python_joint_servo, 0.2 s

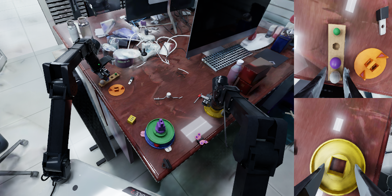R joints 13 130 106 -39 16 28, 535 -216 17, 46 -16 -87, -31 -95 1, 62. L joints 16 138 131 -69 10 38, 509 419 41, 23 -10 -97, -38 -93 1, 37. Camera -43 -61 654, 61 24 -75, 36 -93 0
right.servo_j([0.230, 2.276, 1.844, -0.673, 0.272, 0.497])
right.gripper.move(0.062)
left.servo_j([0.285, 2.409, 2.287, -1.202, 0.175, 0.661])
left.gripper.move(0.037)

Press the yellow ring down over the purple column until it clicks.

right.servo_j([0.228, 2.277, 1.846, -0.652, 0.262, 0.486])
right.gripper.move(0.063)
left.servo_j([0.284, 2.404, 2.255, -1.165, 0.171, 0.665])
left.gripper.move(0.038)
